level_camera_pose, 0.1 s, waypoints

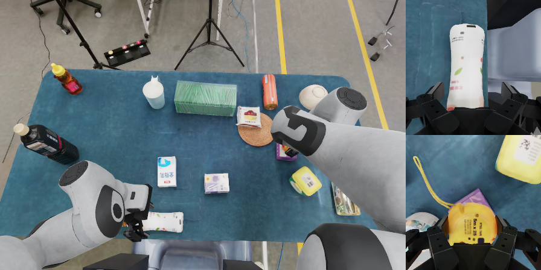R 337 752 262, -1 100 0, -63 0 -78, 64. L -169 768 7, 32 90 -29, -1 -30 -95, 85. Camera 839, 1 93 37, 100 -1 0
R584688315499600500437500422064 L458692252532590471499470405085

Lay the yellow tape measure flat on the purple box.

R584696316500600500438500422024 L460702252533589470498469405085
